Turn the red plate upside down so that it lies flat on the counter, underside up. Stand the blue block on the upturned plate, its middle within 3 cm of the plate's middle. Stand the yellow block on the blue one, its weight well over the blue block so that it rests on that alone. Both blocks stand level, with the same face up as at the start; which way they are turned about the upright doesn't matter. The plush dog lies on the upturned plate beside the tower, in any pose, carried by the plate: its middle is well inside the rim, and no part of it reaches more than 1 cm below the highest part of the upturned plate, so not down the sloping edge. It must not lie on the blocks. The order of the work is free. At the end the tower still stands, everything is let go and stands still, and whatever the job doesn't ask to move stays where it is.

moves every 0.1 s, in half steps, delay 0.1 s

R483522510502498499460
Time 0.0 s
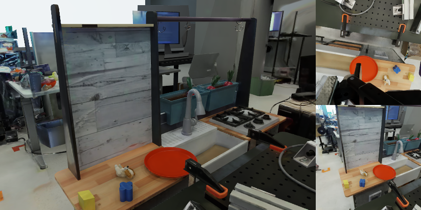C519 R537491367511599497437505423089e615407286

R466544523504498499460
R466544523504498499460
R463560528507498496460
R460568532509498496460
R457574535514498495468
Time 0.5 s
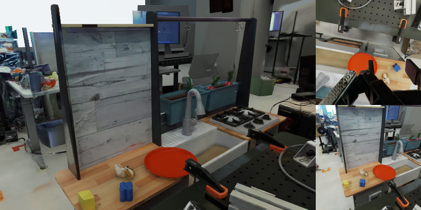C519 R532497369511599498438505421049e611406291

R457582535514498495478
R457586535514498493488
R457588535516498493500
R468566530512498494500
R471568528511498496500
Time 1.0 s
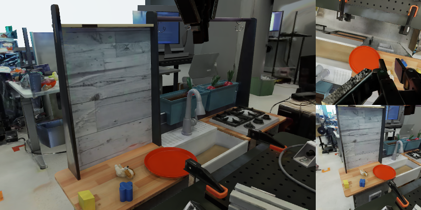C519 R523512375514599505441512420021e601404300

R472570531513498497500
R467578535515498495500
R475564527513498497500
R476570525513498497500
R473574529513498497500
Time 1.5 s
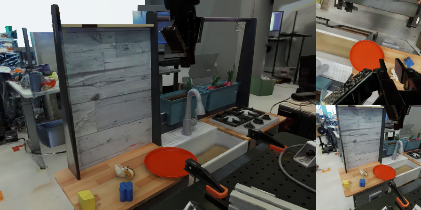C519 R518525379516598512443519420021e592404308

R470582532515498497500
R476566525511500498500
R472570524511498498500
R469572528513498499500
R466582531513498497500
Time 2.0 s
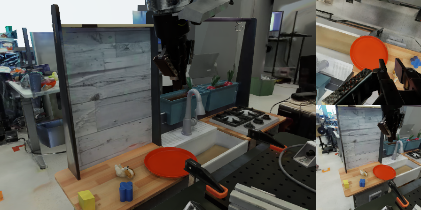C519 R514538382517597519446525420021e584406318

R472568524511500498500
R470574524508500500500
R467576525510498500500
R465584527511498498500
R472570522508498500500
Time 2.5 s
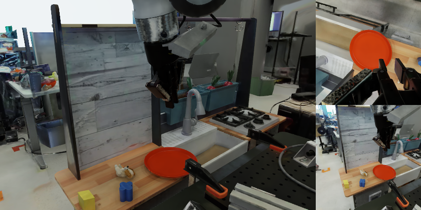C519 R510552385519595525448531420021e575410328

R472576522506500499500
R470580524506500501500
R467588525508500500500
R473570520506500501500
R473576518
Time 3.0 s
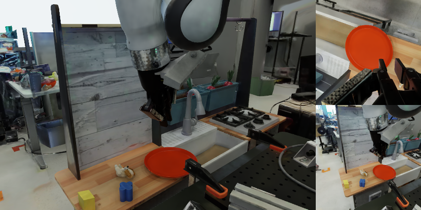C519 R506566388520594528450534421021e565418338

R473580520
R472588524
R475572521
R475576521
R474580523
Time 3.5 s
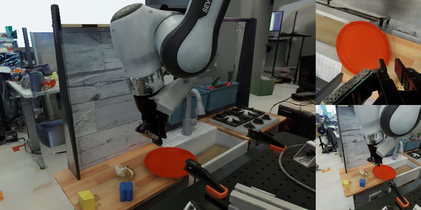C519 R503580390520594528450534421021e557427345

R472588524
R477572519
R479574520
R481570520
R482566523
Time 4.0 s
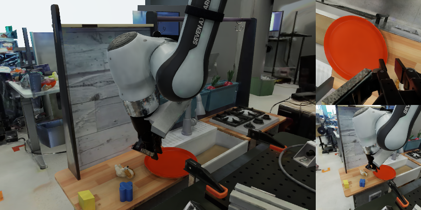C519 R500594393520594528449534421021e550438350

R485560521
R488542516
R492534515
R494526515
R497522514
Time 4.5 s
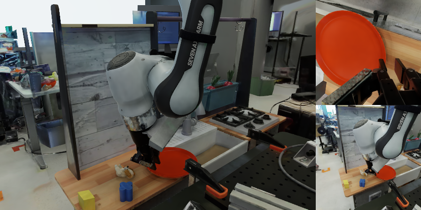C519 R499603395520594528449534421021e545446353

R497522514
R497520512
R497520512
R498520510
R498518510
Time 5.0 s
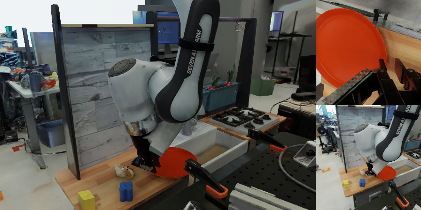C519 R499607396520594528449534421021e544449354

R498512508
R499506506
R497502505
R497498505
R497498505
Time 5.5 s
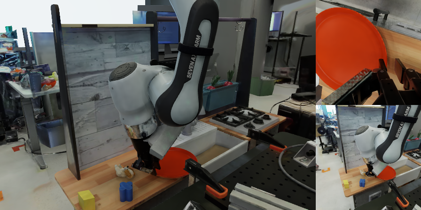C519 R499609397520594528449534421021e544451355

R499498504
hold
hold
hold
hold
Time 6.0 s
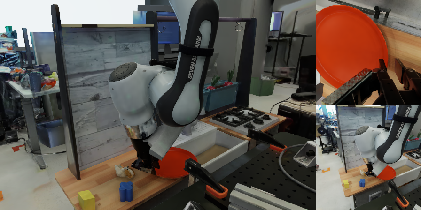C519 R498609397519594530449535421021e543451354

hold
hold
R511484505497504503500
R522470511494508507500
R540468524488514516500
R554466531480522522500
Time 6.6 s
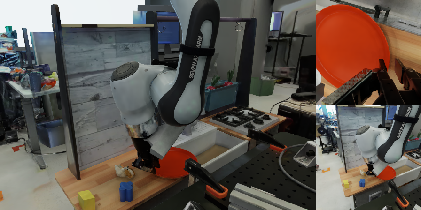C519 R499608399518594529447534422021e544450355

R568470536475528527500
R570474535472530531500
R563478529470530532500
R556480525469528534500
R550480522469528534500
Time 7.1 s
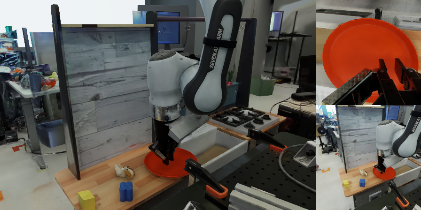C519 R510607407504599515429513431021e558448366

R546482523471526534500
R544484525471526534500
R541488526473526537500
R541492528473528537500
R540496532472528539500
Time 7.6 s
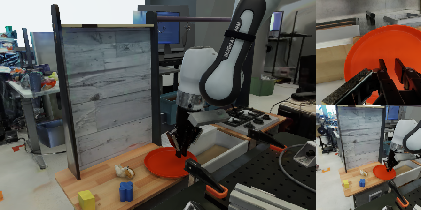C519 R521605413486599500417488446021e582449377

R539496536472528539500
R538496538474526539500
R524496528481518530500
R518494529483516527500
R510494529484512523500
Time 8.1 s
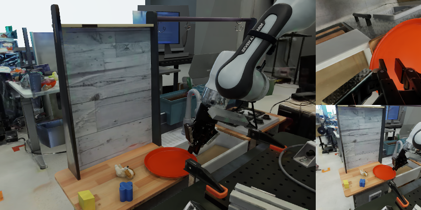C519 R531605418466594491413465465021e609457382

R508492528485510519500
R507490530488508518500
R506496528492504515500
R503500523495502511500
R499504520496500509500
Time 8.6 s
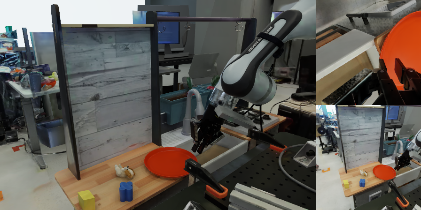C519 R534606421458590488414456473021e620464382

R498504518496498507500
R499504520496498507500
R501502521497498505500
R502498519497498505500
R502494517
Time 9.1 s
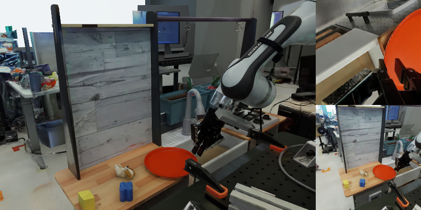C519 R534609423457589487415455474021e622467383

R503490515
R503488513
R501488513
R502488511
R501490506
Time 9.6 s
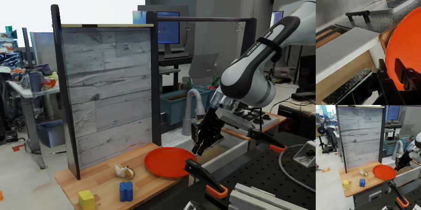C519 R535609424456589486415454475021e622468383

R500496502
hold
hold
hold
hold
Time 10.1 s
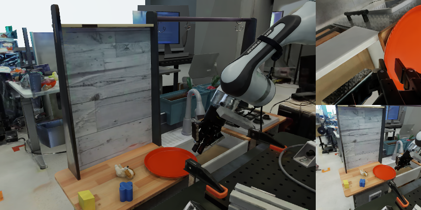C519 R535608424455588486416453474021e623468382

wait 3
R496510501
R492518500
R490522500
R488526499
R490526500
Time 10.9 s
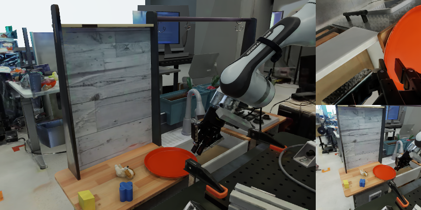C519 R534609424454588485416452475021e623469383

R489526502
R493526503
R493526503
R495524503
R497520505
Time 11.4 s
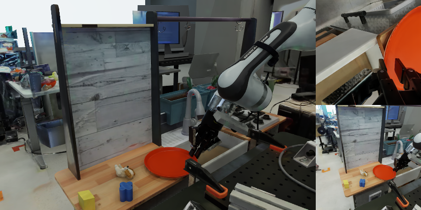C519 R532612423454587484416451475021e622472384

R499516506505502497500
R501514506505502497500
R501512506505502497500
R501510506
R501510506
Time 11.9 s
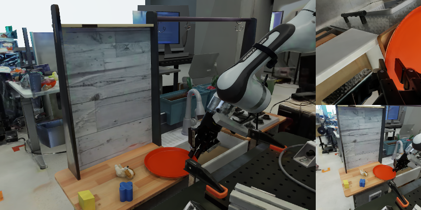C519 R532613423454587484416451475021e621473384

R501508502
R501504502
R502500500
hold
hold
